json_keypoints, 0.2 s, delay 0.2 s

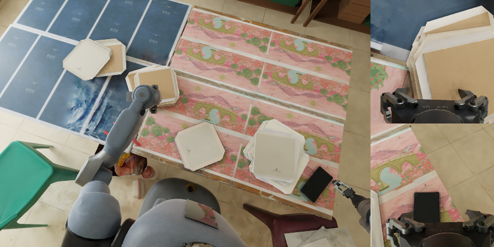R 343 -607 126, 38 -19 -91, -45 -89 0, 102. L 516 326 32, 35 9 -93, 90 23 37, 99. Camera 163 57 994, 27 8 -96, 31 -95 1
{"right": {"points": [297.8, -584.0, 234.6, 370.7, -552.0, 126.0, 316.2, -661.2, 125.8]}, "left": {"points": [473.9, 314.6, 143.9, 570.0, 339.8, 54.0, 462.8, 311.9, 10.4]}}

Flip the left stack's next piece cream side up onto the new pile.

{"right": {"points": [297.9, -584.0, 234.6, 371.0, -551.5, 126.0, 316.0, -661.8, 125.9]}, "left": {"points": [473.9, 314.0, 134.6, 570.2, 339.6, 44.9, 462.4, 311.3, 1.0]}}
